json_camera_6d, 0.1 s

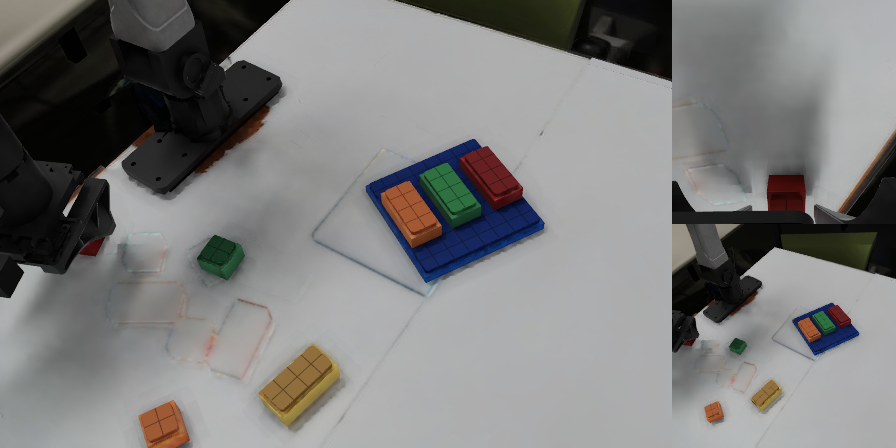R -255 -3 776, 15 58 80, -96 -11 26, 54. Camera 605, -12 -61 -79
{"arm": {"position": [-0.255, -0.003, 0.776], "rotation": [-0.233, 0.805, -0.545, -0.961, -0.106, 0.255], "gripper": 0.054}}

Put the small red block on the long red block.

{"arm": {"position": [-0.258, 0.008, 0.783], "rotation": [-0.234, 0.796, -0.559, -0.963, -0.111, 0.245], "gripper": 0.054}}
